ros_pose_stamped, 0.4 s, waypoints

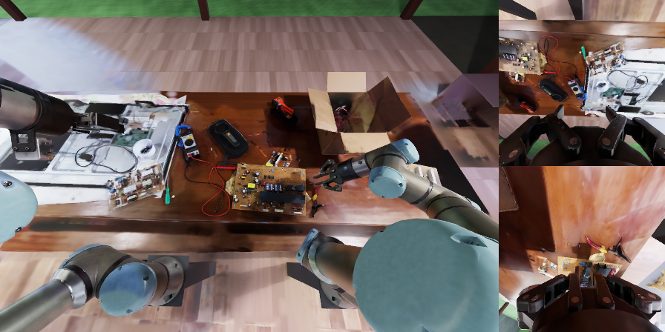R 371 -286 100, 7 51 -86, -99 -8 -13, 27. L 372 392 425, 47 0 -88, -2 100 -1, 88. Camera 75 2 775, 48 1 -88, 1 -100 -1
right_pose: {position: {x: 0.3710, y: -0.2864, z: 0.0995}, orientation: {x: -0.720, y: 0.641, z: 0.149, w: 0.221}}
right_gripper: {position: 0.0270}
left_pose: {position: {x: 0.3725, y: 0.3922, z: 0.4251}, orientation: {x: -0.009, y: 0.970, z: -0.001, w: 0.245}}
left_gripper: {position: 0.0876}

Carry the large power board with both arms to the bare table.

right_pose: {position: {x: 0.3786, y: -0.2831, z: 0.0863}, orientation: {x: -0.528, y: 0.793, z: 0.226, w: 0.205}}
right_gripper: {position: 0.0271}
